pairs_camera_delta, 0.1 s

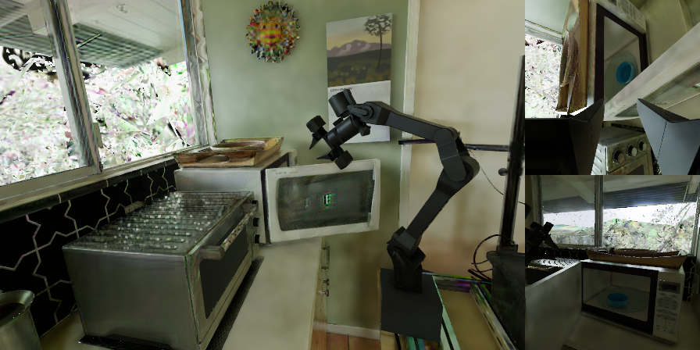R 183 -79 911, -47 38 79, 61 79 -2, 37. Camera 499, -7 -97 -22

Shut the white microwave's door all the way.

position x=+11 y=+17 z=-20 rotation rx=-2.0 ry=+0.6 rz=+2.8 grip=+2
